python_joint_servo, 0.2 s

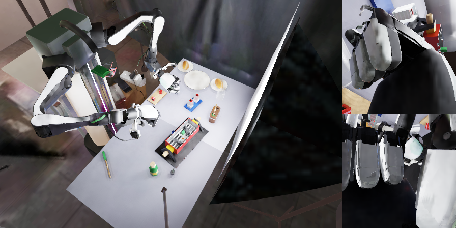R joints -10 -52 49 -135 23 57, 370 -77 151, -36 21 -91, -53 -85 2, 21, tips 33 93 71, 35 46 76, 22 74 4, 40 70 -7, 51 71 -24. L joints 87 -51 41 -30 -75 127, 331 321 35, 10 16 -98, 84 -55 0, 63, tips 32 -112 85, 34 -23 88, 20 -70 21, 33 -71 6, 48 -69 -7. Camera 799 -554 1161, -28 49 -83, 87 50 0
right.servo_j([-0.168, -0.914, 0.847, -2.361, 0.402, 0.990])
right.gripper.move(0.021)
right.move_thumb(0.033, 0.093, 0.071)
right.move_index(0.035, 0.046, 0.076)
right.move_middle(0.022, 0.074, 0.004)
right.move_ring(0.040, 0.070, -0.007)
right.move_little(0.051, 0.071, -0.024)
left.servo_j([1.514, -0.893, 0.708, -0.525, -1.316, 2.217])
left.gripper.move(0.063)
left.move_thumb(0.032, -0.112, 0.085)
left.move_index(0.034, -0.023, 0.088)
left.move_middle(0.020, -0.070, 0.021)
left.move_ring(0.033, -0.071, 0.006)
left.move_little(0.048, -0.069, -0.007)

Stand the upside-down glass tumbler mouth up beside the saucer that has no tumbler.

right.gripper.move(0.026)
right.move_thumb(0.033, 0.092, 0.071)
left.servo_j([1.488, -1.009, 0.703, -0.597, -1.410, 2.467])
left.gripper.move(0.069)
